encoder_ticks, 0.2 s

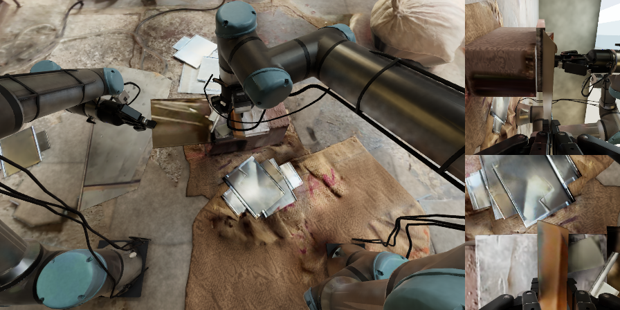R joints 116 -78 95 -108 -90 16, 451 0 210, 1 0 -100, -19 98 0, 34. L joints 92 -60 101 -43 -160 269, 422 266 190, -31 -95 0, 0 0 100, 5. Camera 80 2 776, 38 1 -93, 1 -100 -1
3369,1166,3128,820,1021,2226,34,3091,1367,3203,1563,226,5112,5

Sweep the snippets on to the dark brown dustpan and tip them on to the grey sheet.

3404,1191,3098,826,1022,2261,0,3091,1367,3203,1563,226,5112,0
